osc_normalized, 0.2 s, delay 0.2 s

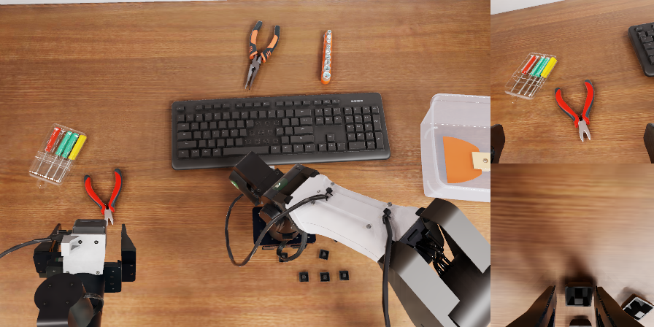R 224 -43 16, -1 -1 -100, 1 -100 1, 27. L 214 263 134, 90 9 -43, 1 -98 -18, 94. Camera 27 35 897, 36 -2 -93, -3 -100 1

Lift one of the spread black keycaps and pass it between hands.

[0.000, 0.000, 0.000, 0.000, 0.000, 0.000, 0.75, 0.063, -0.110, 0.047, -0.211, -0.015, -0.088, 0.31]
